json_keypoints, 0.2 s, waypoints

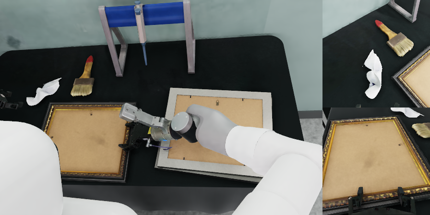R 395 66 28, 12 85 -51, 99 -14 1, 69. L 492 481 96, 47 -33 -82, -57 -82 0, 68. Camera 11 -208 875, 50 17 -85, 9 -99 -14
{"right": {"points": [380.7, -36.5, 88.8, 351.2, 71.9, 27.3, 439.6, 59.4, 27.8]}, "left": {"points": [435.4, 521.1, 193.9, 467.0, 445.1, 96.0, 517.4, 517.4, 95.9]}}

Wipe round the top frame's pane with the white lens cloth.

{"right": {"points": [378.6, -39.3, 84.4, 349.2, 68.2, 21.5, 437.2, 55.5, 21.5]}, "left": {"points": [447.2, 515.6, 192.0, 478.5, 439.5, 93.9, 529.5, 512.9, 94.0]}}
